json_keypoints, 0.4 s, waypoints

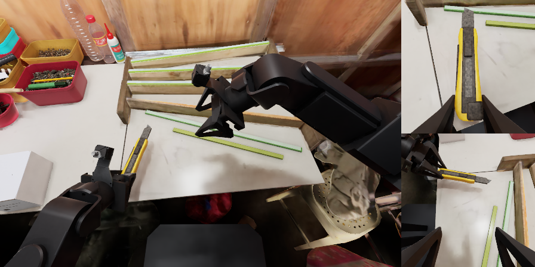R 457 23 204, -1 71 -71, 100 0 -1, 70. L 365 214 85, 66 -16 -73, -21 -98 3, 34. Base. Camera 219 25 535, 52 0 -85, 0 -100 0
{"right": {"points": [457.4, -61.8, 288.6, 411.6, 23.2, 204.3, 501.5, 23.3, 203.6]}, "left": {"points": [286.1, 233.6, 173.0, 359.8, 188.0, 85.8, 371.0, 240.3, 84.4]}, "base": [0.0, 0.0, 0.000]}

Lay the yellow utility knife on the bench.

{"right": {"points": [457.5, -61.4, 288.7, 411.7, 23.4, 204.1, 502.4, 22.9, 203.0]}, "left": {"points": [319.2, 238.7, 196.8, 375.0, 170.7, 112.6, 398.6, 204.4, 111.1]}, "base": [0.0, 0.1, 0.000]}
